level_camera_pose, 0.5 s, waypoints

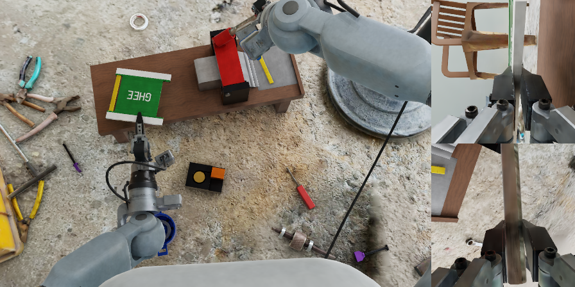R 104 872 584, -11 79 60, -58 -54 61, 15. L -188 994 377, -9 2 100, -1 100 -2, 6. Camera 1197, 0 96 29, 100 0 0
R526718396489579560442446561015 L453749344491502600499600498006

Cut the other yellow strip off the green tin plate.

R526718396489579560442446561000 L458735350507501600556583495000
